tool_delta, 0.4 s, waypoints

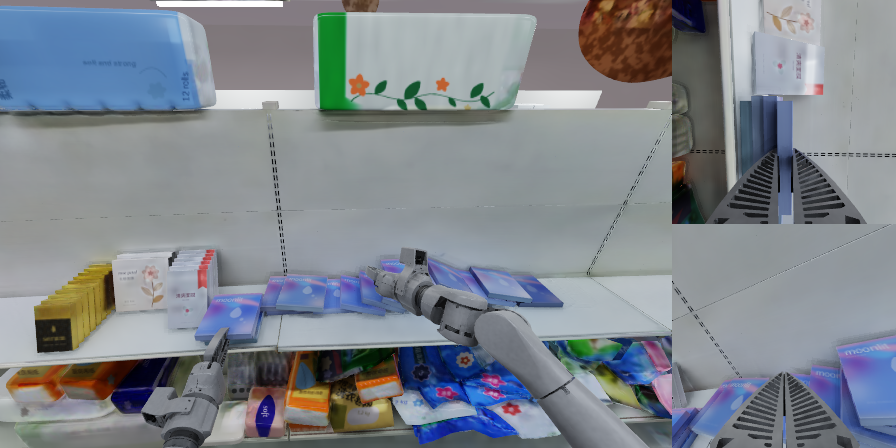R 99 481 640, -38 35 86, 90 36 25, 0. L -287 579 491, -6 6 100, -1 -100 6, 16. Base. Camera 649, 0 46 89, 100 0 0

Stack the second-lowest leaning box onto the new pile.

R500500500 L502502513500501500530 B500500500
